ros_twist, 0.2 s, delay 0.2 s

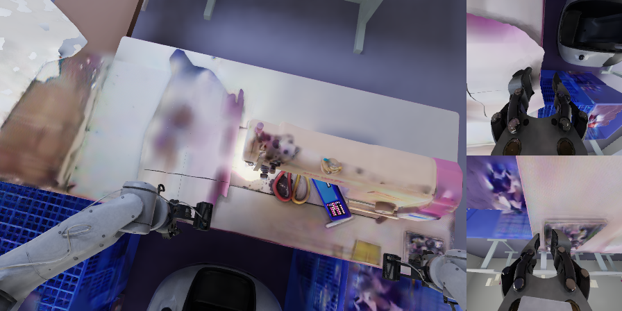R 318 -502 15, 1 -21 -98, 100 4 0, 21. L 288 201 36, -4 -28 -96, -99 -10 7, 37. Camera 297 90 916, 24 1 -97, 22 -97 5

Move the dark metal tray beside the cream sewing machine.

right_twist: {linear: {x: 0.015, y: 0.004, z: 0.012}, angular: {x: 0.00, y: 0.00, z: 0.00}}
right_gripper: {position: 0.021}
left_twist: {linear: {x: 0.009, y: 0.002, z: 0.010}, angular: {x: 0.00, y: 0.00, z: 0.00}}
left_gripper: {position: 0.036}
